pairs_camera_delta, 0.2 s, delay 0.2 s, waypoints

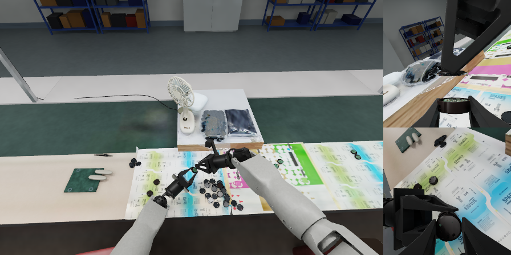R 35 174 872, -82 24 51, 47 -23 85, 28. L 10 205 896, 71 -58 40, 68 72 -17, 30. Base. Camera 900, 0 -69 -72

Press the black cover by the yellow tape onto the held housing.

R: position x=-6 y=+6 z=+4 rotation rx=-0.2 ry=+0.0 rz=+0.1 grip=-10 | L: position x=+0 y=+0 z=+0 rotation rx=-0.2 ry=+0.3 rz=+0.4 grip=-8 | base forward=+0 left=+0 turn_left=+0.0
